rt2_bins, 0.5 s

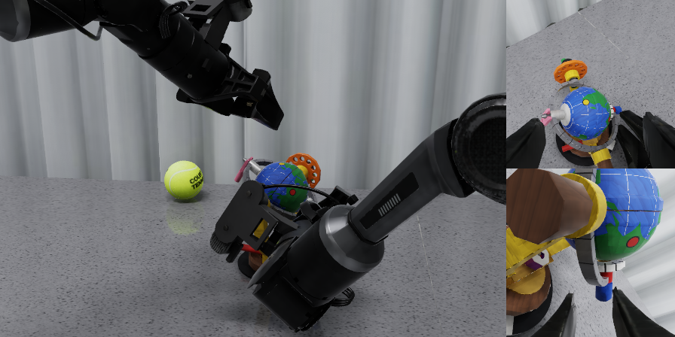R 388 -66 77, 98 -7 -20, 14 -53 84, 24. L 376 12 230, 63 -48 -61, -61 -79 -1, 69. Camera -311 -83 391, 94 12 -32, 13 -99 0

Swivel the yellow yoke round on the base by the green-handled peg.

0 98 123 147 84 118 164 193 128 128 128 128 128 128 75
